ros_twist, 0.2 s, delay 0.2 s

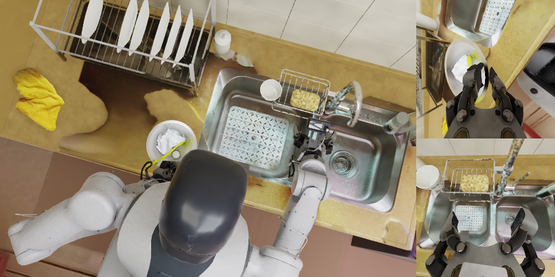R 459 -238 181, 80 14 -59, 16 -99 -1, 121. L 187 133 79, 67 -23 -71, -71 -48 -51, 11. Camera 63 -32 1831, 14 6 -99, 38 -92 0

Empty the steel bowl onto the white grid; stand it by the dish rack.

right_twist: {linear: {x: 0.000, y: 0.000, z: 0.000}, angular: {x: 0.00, y: 0.00, z: 0.00}}
right_gripper: {position: 0.121}
left_twist: {linear: {x: 0.116, y: -0.022, z: 0.027}, angular: {x: -0.08, y: 0.06, z: -0.30}}
left_gripper: {position: 0.000}
